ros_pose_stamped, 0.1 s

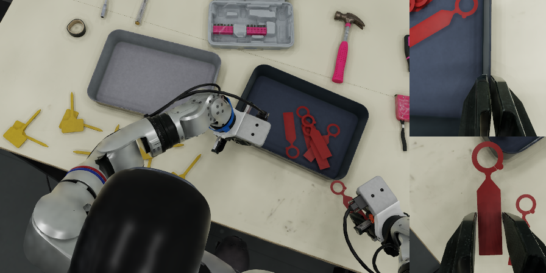R 223 -308 70, 32 37 -87, 75 -67 -1, 24. L 305 -68 38, 3 -54 -84, -98 13 -12, 3. Camera 15 -63 925, 29 9 -95, 30 -95 0
right_pose: {position: {x: 0.2226, y: -0.3080, z: 0.0695}, orientation: {x: -0.884, y: -0.394, z: -0.230, w: 0.107}}
right_gripper: {position: 0.0239}
left_pose: {position: {x: 0.3055, y: -0.0684, z: 0.0385}, orientation: {x: 0.619, y: -0.733, z: 0.225, w: 0.170}}
left_gripper: {position: 0.0025}

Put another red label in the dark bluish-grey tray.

right_pose: {position: {x: 0.2406, y: -0.2818, z: 0.0779}, orientation: {x: -0.880, y: -0.405, z: -0.221, w: 0.113}}
right_gripper: {position: 0.0000}
left_pose: {position: {x: 0.3055, y: -0.0684, z: 0.0386}, orientation: {x: 0.619, y: -0.733, z: 0.225, w: 0.170}}
left_gripper: {position: 0.0000}
